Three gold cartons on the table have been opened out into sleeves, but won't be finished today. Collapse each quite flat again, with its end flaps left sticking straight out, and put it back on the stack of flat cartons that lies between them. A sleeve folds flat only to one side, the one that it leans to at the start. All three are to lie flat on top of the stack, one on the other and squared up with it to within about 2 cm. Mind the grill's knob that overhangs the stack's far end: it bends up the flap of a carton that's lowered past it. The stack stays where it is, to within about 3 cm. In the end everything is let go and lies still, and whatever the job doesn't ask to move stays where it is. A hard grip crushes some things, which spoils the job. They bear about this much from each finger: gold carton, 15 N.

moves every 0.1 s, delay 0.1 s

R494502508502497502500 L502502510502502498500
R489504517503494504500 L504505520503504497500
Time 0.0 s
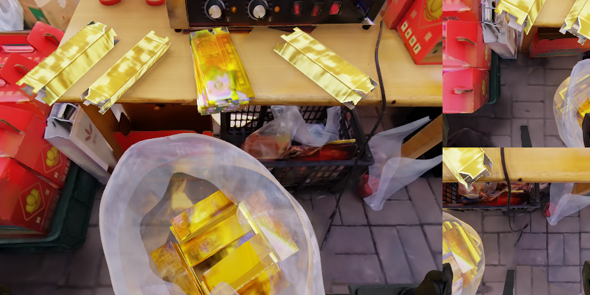C560 R599567314499590543600500502098 L402564309500588548600500501098

R480507532506490507500 L507509536506508493500
R470510544508485510500 L510513548508511491500
R461512555510480513495 L513514560510514488495
R457510560512478515495 L515512567513516487495
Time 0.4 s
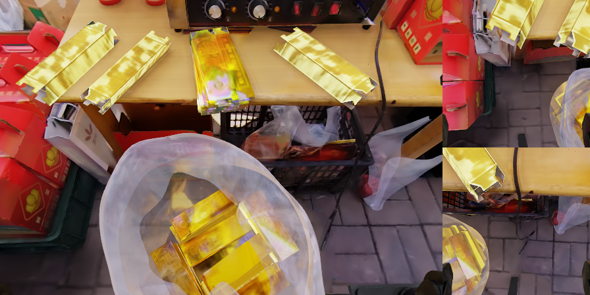C560 R595570322492589545600505509097 L403568319507586550600495495097

R455508564514477516495 L516511571515517486495
R453507564516476517500 L517508571516518486500
R452506563516475517495 L517506571517518486495
R451505563517475517495 L516502571518518486500
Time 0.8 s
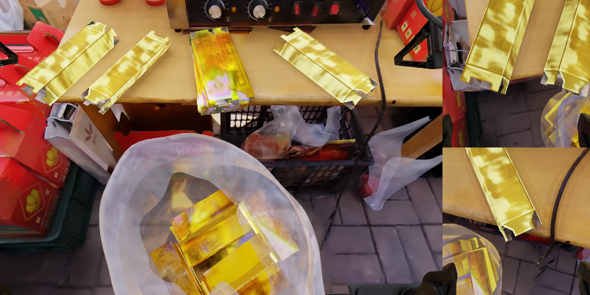C560 R584576339471582549595517528091 L407576338525581553596483480091

R456506559516476516495 L512499567519516487495
R462504557517477516500 L509499561519516488500
R473501550516482512500 L504503549515512491500
R481501544515486509500 L499507542512509493500
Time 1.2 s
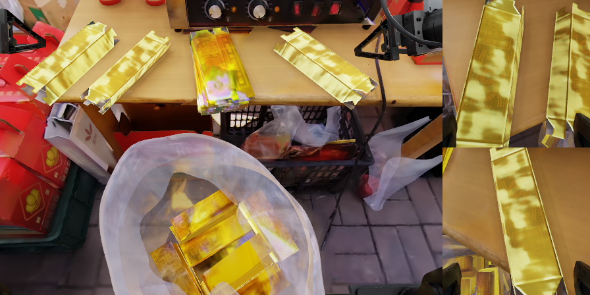C560 R574585356451574547585527546086 L409583357542571557590474466085

R488501534513490507500 L496507532510506495500
R492502528511492506500 L495506526509505496500
R494500522509493505500 L495502519508504497500
R495499518507494504500 L496500516507504497500
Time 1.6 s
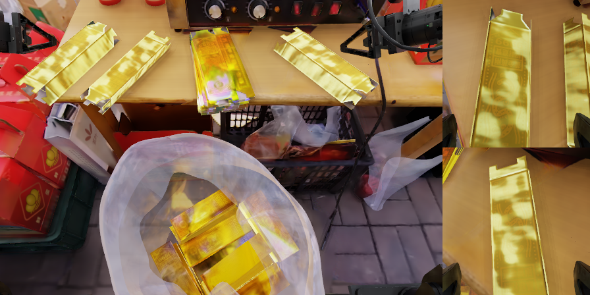C560 R572590365445568548580528553086 L408589366547566558588473460085

R495496513506495503500 L498496512506503498500
R495491510506495503500 L499494509505503498500
R496488508506496503500 L499492507504502498500
R496488507506496503500 L500492506504502498500
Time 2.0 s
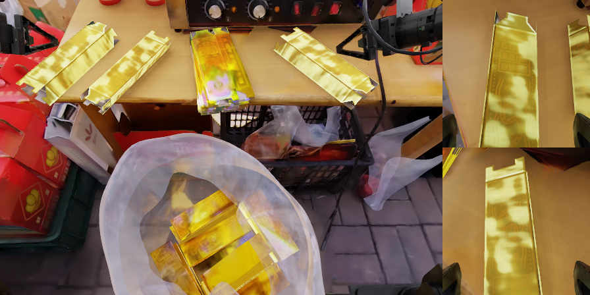C560 R571593367443567548579527555086 L407591368548565559587473459085

R496489507505496503500 L500493506504502498500
R496490506505496503500 L500494505503502498500
R497492506504497503500 L499495504503502498500
R498496503502498502500 L499496503
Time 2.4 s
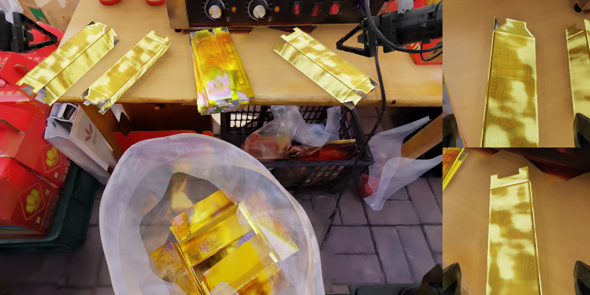C560 R570590368441565549577527558086 L407590369549563560587474457085

R500499502
hold
hold
hold
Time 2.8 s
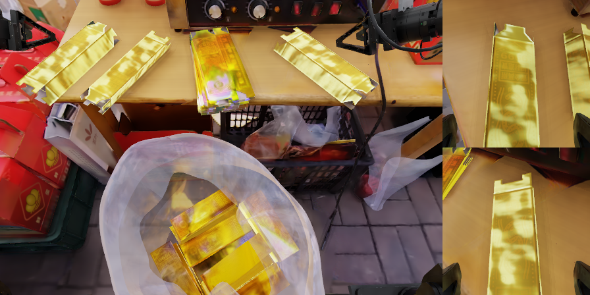C560 R570590368439563549576527559086 L407589369550562560586473456085

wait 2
R499509495 L501509497
R498517491 L501518495499501500500
R497528486 L502529490
R497532481 L503536486498502500500
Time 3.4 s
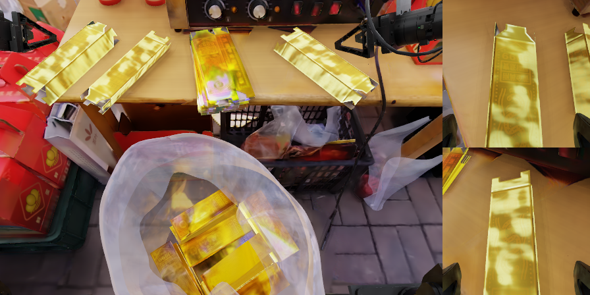C560 R570594368439563548576528559086 L407591369550562561586474456085

R496523482 L503533485
R496512485505500499500 L504523487
R495503489507500499500 L504513489504500501500
R494502489506500499500 L505507490504500501500
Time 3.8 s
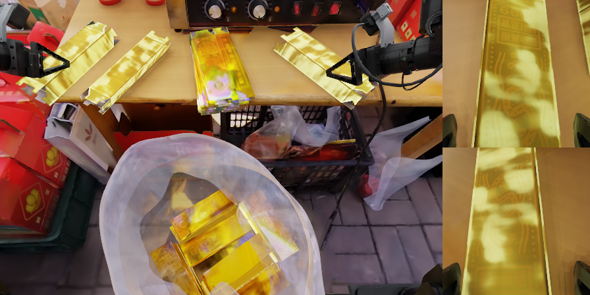C560 R569606363439565545576530558086 L408605366552564557585470456085

R494502489504500499495 L505498491505500501495
R495502488502501499495 L506497491503500501495
R496500489501501499495 L506496490501499500495
R496499489500501500495 L505496490500499500495
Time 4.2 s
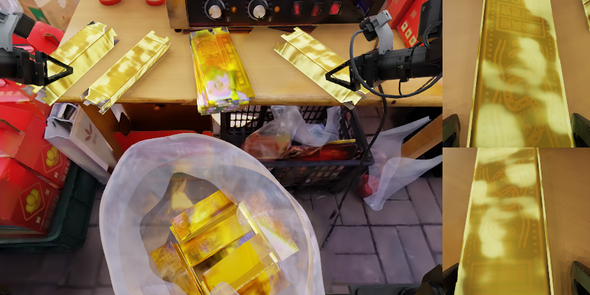C560 R569608363439563549576527560081 L408607365551562559585474454080

R496499489499501500495 L505495489499499500495
R496499488498501500495 L505495489499499500495
R496499488498501500495 L505495489499499500495
R496499488498501500495 L505495489499499500495
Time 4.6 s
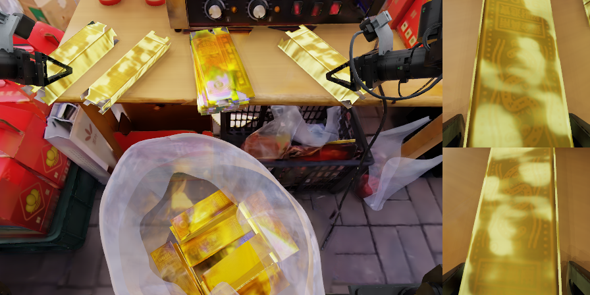C560 R569608363439562550576526560073 L408608365551562560585474454073

R496499490498501500495 L503494491499499500495
R497498495499500499495 L501495496499499500495
R498499498499500499495 L501497498499499500495
R500499499499500499495 L501501498498499500495
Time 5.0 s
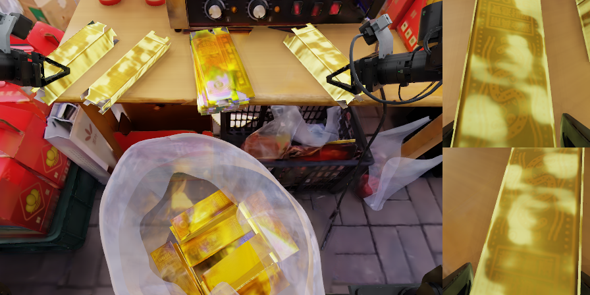C560 R568608360439562549576527560066 L409606363551561560585474454066

R501499499499501499495 L501502498498500500495
R501500499499501499495 L501502498498500500495
R501500500499500499495 L501501499499500500495
R500500500500500499495 L500500500500500500495
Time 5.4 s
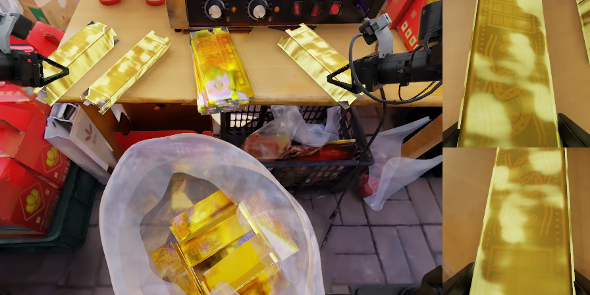C560 R568607360440563549576527559061 L409606363551562560585473455059

R500500500500500500495 L500500500500500500495
R500500500500500500495 L500501500500500500495
R501500500500500500508 L500501500500500500508
hold
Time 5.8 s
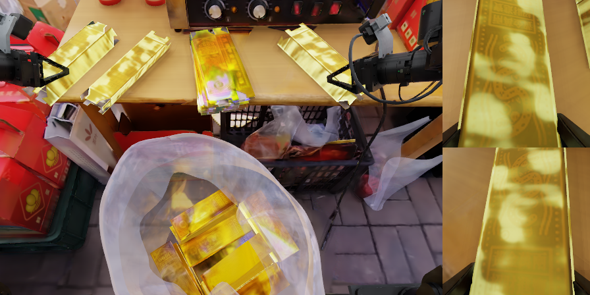C560 R568607360440563549576527559060 L409606363551562560585473455058

R501494497 L499494498
R502488494 L500488496
R504480490 L499480494
R505472488 L499472494
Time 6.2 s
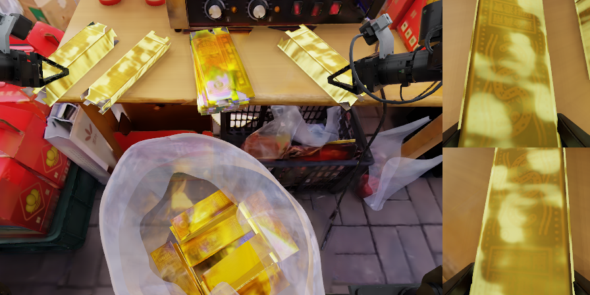C560 R568607358440564548576528558060 L409606362551563559585472456058

R505471490 L498470496
R504473492 L497469499503500501500
R504482497 L497477501503501501500
R504489500 L497484502
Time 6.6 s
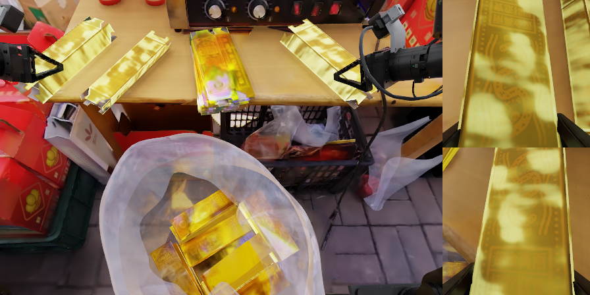C560 R568600354440564547576528558060 L410599359551563558585471456058

R505492502 L497490503
R505492504503499500500 L498491504503501501500
R505491505504499500500 L498490505504501501500
R504492505504500500500 L497489506504501501500
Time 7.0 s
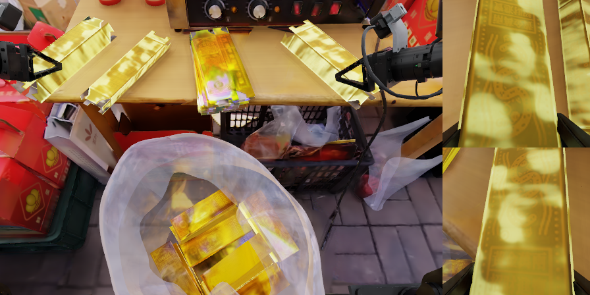C560 R569599353440565547576528558060 L410599358552564557585470456058

R501495503 L497490505504501501500
R499497502 L498493504503501501500
R499497502 L499498501
R499497502
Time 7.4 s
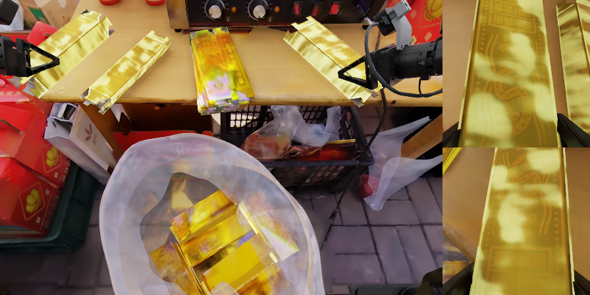C560 R569598354441565548577527558060 L410596360551563559585473455058

R499497502
R499497502
R499497502
R499498501
hold
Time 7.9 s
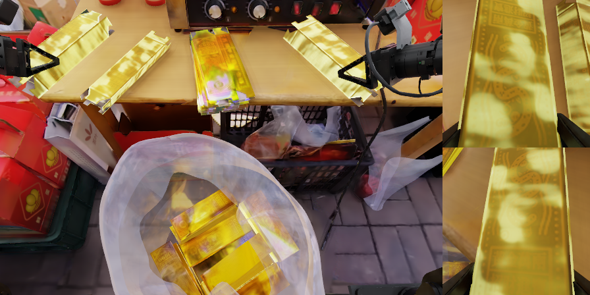C560 R569598354440564548576527559060 L410596360551563559585473455058

hold
hold
R500502499
R500502499
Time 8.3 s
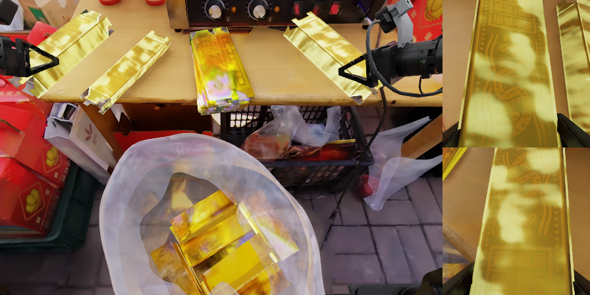C560 R569597355440563549576526559060 L410596360551563559585473455058

R500502499
R500502499
R500502499
R500502499
R500502499
R500502499
R500502499 L500492494500498500500
R500502499 L500484488
R500502499 L504472477500495500500
R500502499 L508464468499494500500
R500502499 L528473468497489499500
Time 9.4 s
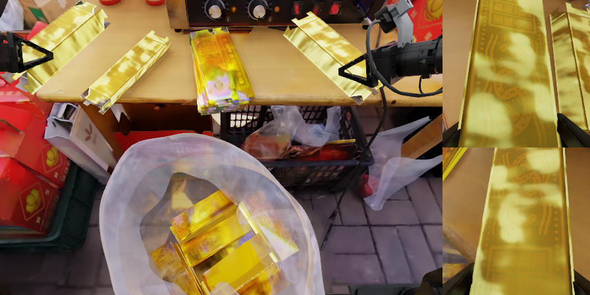C560 R569597355440563549576526559060 L410589357550560562586475454058

R500502499 L545488473495485499500
R500502499 L560507482493482499500
R500502499 L561512493494480499500
R500502499 L553510501497476500500
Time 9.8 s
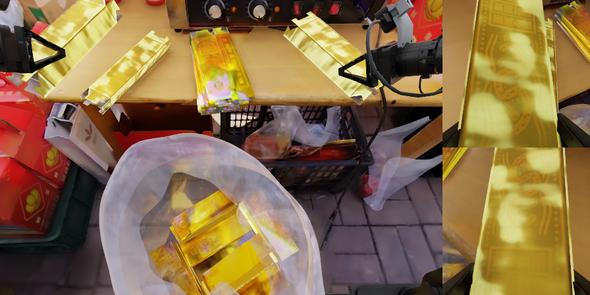C560 R569597355440563549576526559060 L428581347547561564588474460058

R500502499 L547506505499473501500
R500502499 L547503505501472501500
R500502499 L546501506502472501500
R500502499 L545501505503471501500
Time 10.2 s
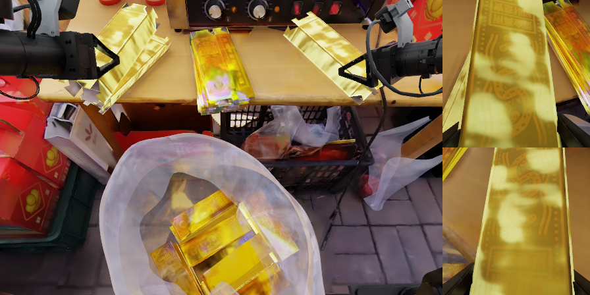C560 R569597355440563549576526559060 L450583344538564567592473473058

R500502499 L545501507503470501500
L547502511503470501500
L548503514503470502500
L546511514502472502500
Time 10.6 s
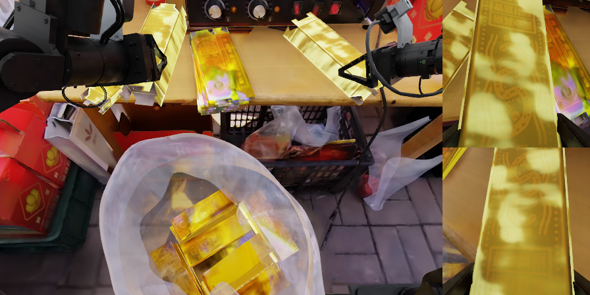C560 R569597355440563549576526559060 L472581342528563572595472488058

L545517514501475503500
L542522515501477504500
L541524515501479505500
L536524513501481505500
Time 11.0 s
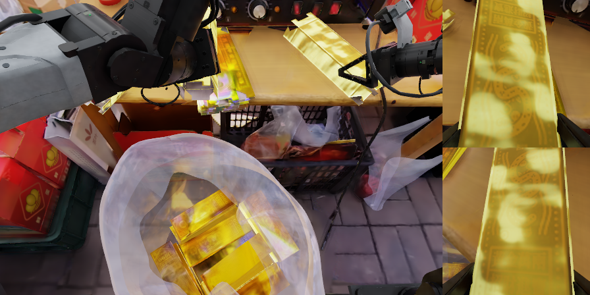C560 R569597354440563549576526559060 L492583346518563576595470503058

L533525511501482506500
L523529509501485506500
L516535509500487507500
L504540507500489508500
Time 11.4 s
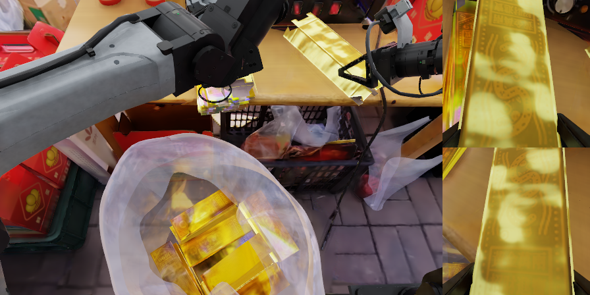C560 R569597354440563549576526559060 L507586349511562577594468512058

L500539507501491508500
L497534505501492507500
L497530505502494506500
L497527504502494506500
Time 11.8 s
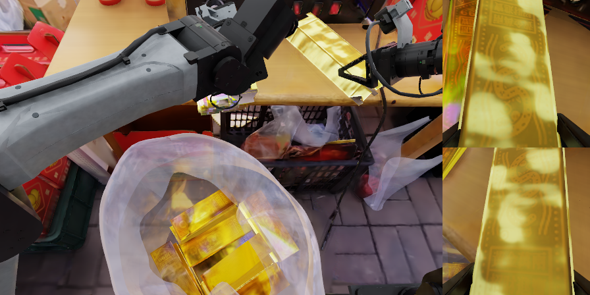C560 R569597354440563549576526559060 L508592351507564577594470516058

L497525504502495506500
L497525503502495507500
L496525503502495507500
L496525503502495507500
L496525503502495507500
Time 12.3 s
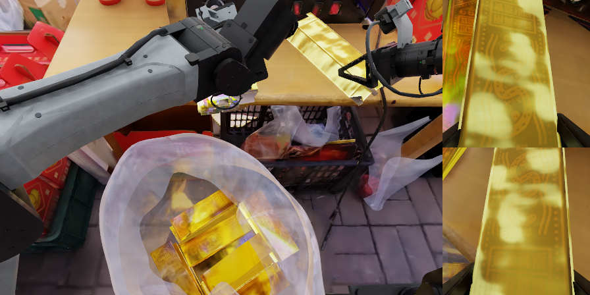C560 R569597354440563549576526559060 L508593351507563577594470516058

L497522502501495506500
L498513501501496504500
L498502501502497502500
L497496501
